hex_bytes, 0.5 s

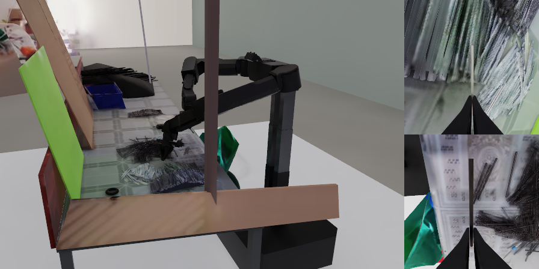R -72 660 1934, 0 100 0, -96 0 -28, 5. L -201 749 1687, -22 85 -48, -62 -50 -61, 1. Camera 795, 0 34 94, 100 0 0

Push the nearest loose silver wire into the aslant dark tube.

800800800800800800FFF9D78976A58A896E425FFF
